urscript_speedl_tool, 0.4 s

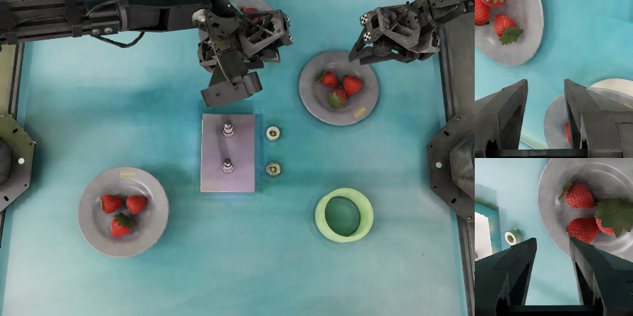R 225 674 336, -55 83 -5, 83 55 7, 25. L 58 674 330, 52 85 3, -85 52 -9, 26. Camera 793, 1 97 22, 100 -1 0

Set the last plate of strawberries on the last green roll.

speedl(in_tool([-0.019, 0.109, -0.033, 0.02, -0.03, -0.01]), a=5) # right
rq_move(157) # right
speedl(in_tool([0.024, -0.077, 0.085, -0.02, -0.01, -0.01]), a=5) # left
rq_move(155) # left
